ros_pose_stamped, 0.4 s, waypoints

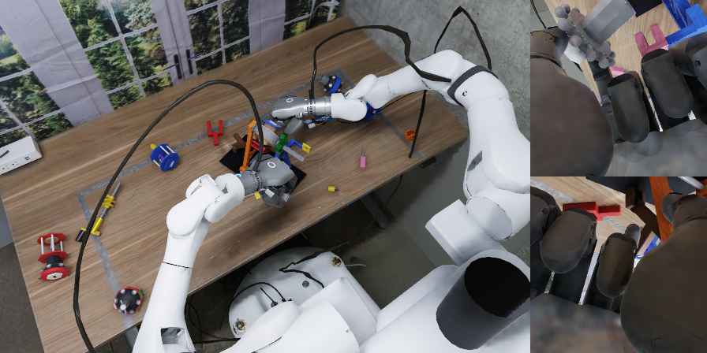R 585 -111 94, 9 50 -86, -93 -27 -26, 27, tips -58 -135 235, -56 -171 236, -24 -130 145, -1 -129 144, 15 -131 138. L 344 -6 174, -9 -11 -99, 56 -82 4, 20, tips -53 154 220, -54 183 220, -26 152 124, -7 162 127, 13 158 114. Camera -15 290 1093, 42 -27 -87, -54 -84 0
right_pose: {position: {x: 0.5851, y: -0.1112, z: 0.0935}, orientation: {x: -0.790, y: 0.552, z: 0.113, w: 0.240}}
right_gripper: {position: 0.0273}
right_thumb: {thumb_x: -0.0578, thumb_y: -0.1354, thumb_z: 0.2353}
right_index: {index_x: -0.0560, index_y: -0.1712, index_z: 0.2358}
right_middle: {middle_x: -0.0243, middle_y: -0.1302, middle_z: 0.1448}
right_ring: {ring_x: -0.0013, ring_y: -0.1291, ring_z: 0.1443}
right_little: {little_x: 0.0151, little_y: -0.1315, little_z: 0.1384}
left_pose: {position: {x: 0.3438, y: -0.0058, z: 0.1736}, orientation: {x: 0.953, y: 0.294, z: -0.060, w: 0.039}}
left_gripper: {position: 0.0199}
left_thumb: {thumb_x: -0.0533, thumb_y: 0.1538, thumb_z: 0.2199}
left_index: {index_x: -0.0542, index_y: 0.1834, index_z: 0.2202}
left_middle: {middle_x: -0.0257, middle_y: 0.1521, middle_z: 0.1244}
left_ring: {ring_x: -0.0074, ring_y: 0.1620, ring_z: 0.1271}
left_little: {little_x: 0.0135, little_y: 0.1577, little_z: 0.1137}

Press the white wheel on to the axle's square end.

right_pose: {position: {x: 0.5852, y: -0.1114, z: 0.0935}, orientation: {x: -0.790, y: 0.552, z: 0.113, w: 0.240}}
right_gripper: {position: 0.0292}
right_thumb: {thumb_x: -0.0578, thumb_y: -0.1356, thumb_z: 0.2352}
right_index: {index_x: -0.0559, index_y: -0.1708, index_z: 0.2356}
right_ring: {ring_x: -0.0013, ring_y: -0.1291, ring_z: 0.1444}
left_pose: {position: {x: 0.3272, y: -0.0803, z: 0.1922}, orientation: {x: 0.978, y: 0.207, z: -0.022, w: 0.011}}
left_gripper: {position: 0.0000}
left_index: {index_x: -0.0541, index_y: 0.1833, index_z: 0.2202}
